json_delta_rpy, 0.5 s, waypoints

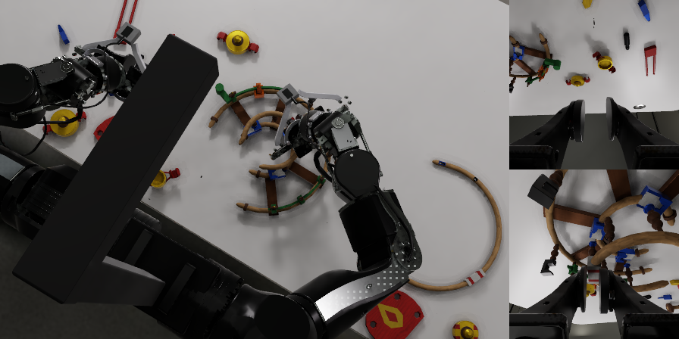R 352 -2 96, 21 45 -87, -92 40 -1, 14. L 265 276 200, 57 -3 -82, 5 100 0, 26. Camera 38 -107 1193, 18 11 -98, 53 -85 0

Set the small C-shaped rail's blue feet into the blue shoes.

{"right": {"position": {"x": -4.2, "y": 6.8, "z": -12.0}, "rotation": {"roll": 0.3, "pitch": 0.2, "yaw": 0.5}, "grip": 0.00}, "left": {"position": {"x": -0.4, "y": 1.0, "z": -0.9}, "rotation": {"roll": -0.2, "pitch": 0.0, "yaw": 0.0}}}
